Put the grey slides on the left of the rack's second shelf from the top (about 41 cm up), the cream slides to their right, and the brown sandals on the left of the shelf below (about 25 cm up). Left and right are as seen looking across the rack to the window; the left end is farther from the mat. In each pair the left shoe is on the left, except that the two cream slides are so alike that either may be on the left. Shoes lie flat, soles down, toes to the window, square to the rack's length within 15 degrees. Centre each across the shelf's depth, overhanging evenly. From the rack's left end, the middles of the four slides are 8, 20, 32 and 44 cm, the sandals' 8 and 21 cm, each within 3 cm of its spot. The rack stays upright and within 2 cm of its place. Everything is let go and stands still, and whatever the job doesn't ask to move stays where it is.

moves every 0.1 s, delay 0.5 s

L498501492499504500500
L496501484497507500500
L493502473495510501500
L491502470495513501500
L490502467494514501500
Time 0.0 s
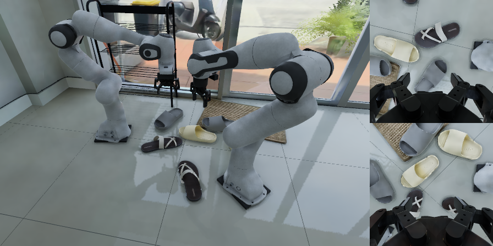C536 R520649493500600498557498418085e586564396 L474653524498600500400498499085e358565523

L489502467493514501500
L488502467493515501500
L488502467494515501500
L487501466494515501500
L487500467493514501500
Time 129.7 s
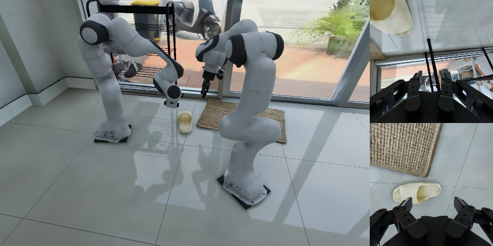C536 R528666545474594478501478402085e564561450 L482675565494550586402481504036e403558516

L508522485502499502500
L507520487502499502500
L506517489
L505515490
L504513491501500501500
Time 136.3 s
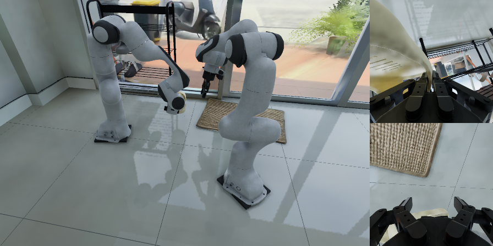C536 R528666545474594478501478402085e564561450 L476671564484539591405470496007e406559517

L476457506
L476458508
L475457509
L475459511500501499494
L476460513
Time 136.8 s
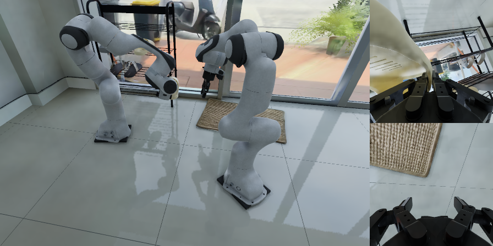C536 R528666545474594478501478402085e564561450 L464646567482535592405470493007e374561508

L476461518499502499494
L477462522499502500494
L480467528499503500494
L483473532498503500494
L490482534497504500494
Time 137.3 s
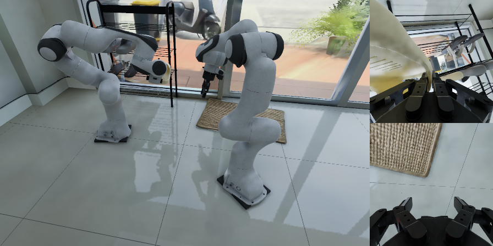C536 R528666545474594478501478402085e564561450 L451623573483535592404472493007e347573506

L494486533497505500494e491508509
L499491533498505501494e495503511
L501493534498505501494
L505496535498506500494
L506497535497506500494
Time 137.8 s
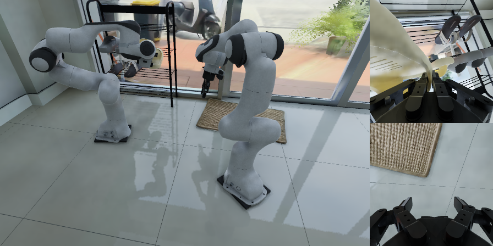C536 R528666545474594478501478402085e564561450 L441607588486538592404472497006e333585507

L508499536498506500494
L510500535498506499494
L511503534498505499494
L509504534498505499494
L509504530499504499494
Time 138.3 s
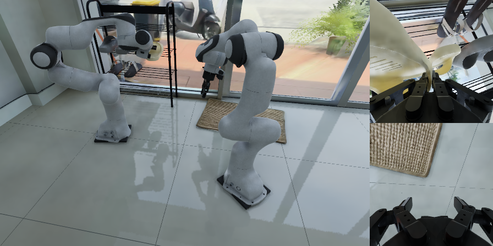C536 R528666545474594478501478402085e564561450 L441604605494541591405470507006e331586511

L509506527499504499494
L508505522
L508505520500503499494
L507504517
L506505516
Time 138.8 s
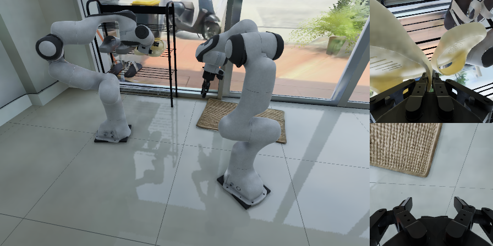C536 R528666545474594478501478402085e564561450 L445605623502544590405472516006e336581517

L506503514499502500494
L507503512
L504502507
L503502506
L504502506
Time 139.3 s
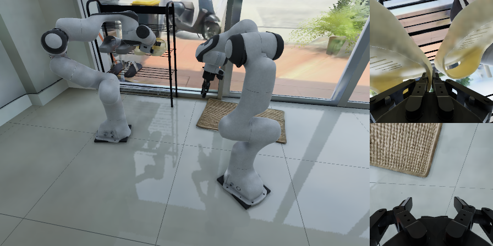C536 R528666545474594478501478402085e564561450 L448607632505544590406472519006e339577521

L504501506500501499494
L504501506
L503502506
L503504505
L503505502
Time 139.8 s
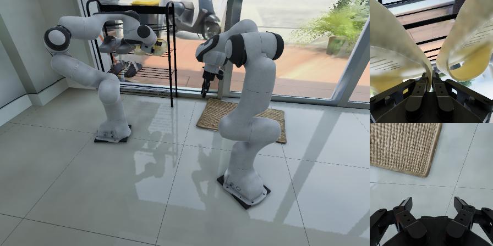C536 R528666545474594478501478402085e564561450 L449608636506544589406472520006e341575523

L503504500500501500518
L501503501500501500518
L501502501500501499517
L501501501500501499508
hold
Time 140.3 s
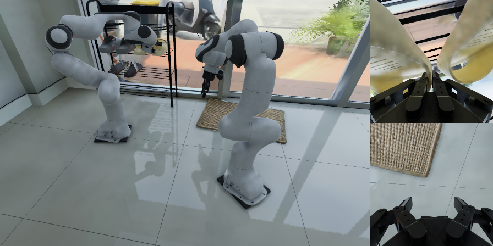C536 R528666545474594478501478402085e564561450 L450609637507544590406472521007e342574524

hold
hold
hold
hold
hold
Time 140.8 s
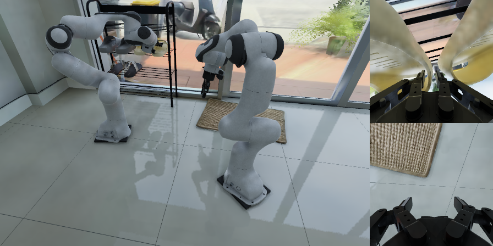C536 R528666545474594478501478402085e564561450 L450610638508544590406473522024e342575524

L500496490
L499491481
L497487471
L495486469
L496486469
L496487470
L496489473500499501540
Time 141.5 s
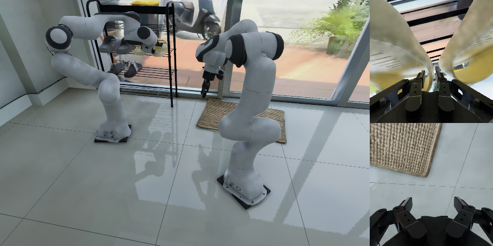C536 R528666545474594478501478402085e564561450 L451608634509544590406473523024e340576523

L496491476500499501540
L497493479499499500540
L498494481499500500540
L498495483500500501540
L498497485500500501532
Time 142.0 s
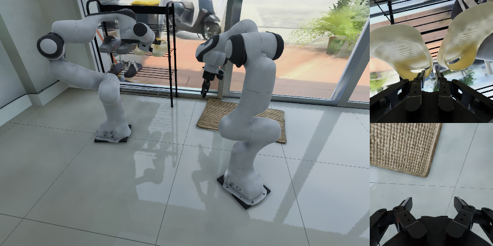C536 R528666545474594478501478402085e564561450 L449600618509543590406473522031e333583518

L499499491499499500524
L499499492499499500515
L499498492500499500506
L500498492
L499499493
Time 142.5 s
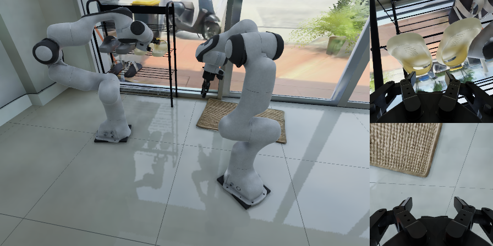C536 R528666545474594478501478402085e564561450 L448597610509543590406473522074e330587515

L499500493
L500500493
L500500493
L500500493
L499499495
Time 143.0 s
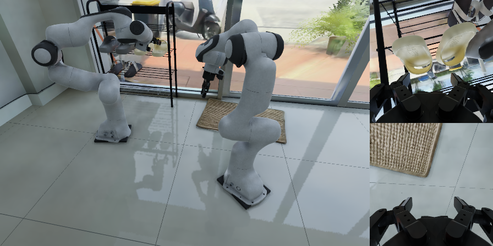C536 R528666545474594478501478402085e564561450 L448597607508543590406473522085e329588514

L499500498
hold
hold
hold
hold
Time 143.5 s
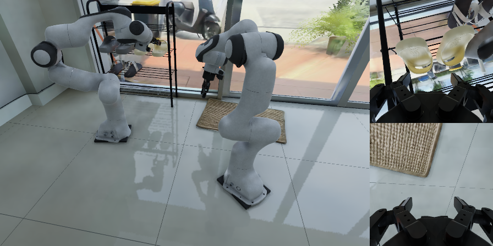C536 R528666545474594478501478402085e564561450 L448596604508543590406473522085e329588514

hold
hold
hold
hold
hold
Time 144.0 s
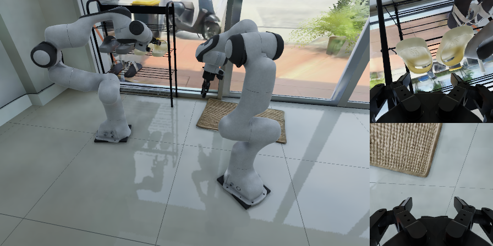C536 R528666545474594478501478402085e564561450 L447596604508544590406473522085e329588514

hold
hold
hold
hold
hold
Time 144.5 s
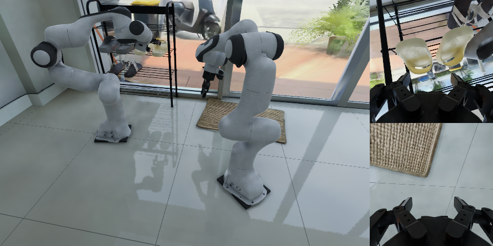C536 R528666545474594478501478402085e564561450 L447596604508544590406473522085e329588514

done
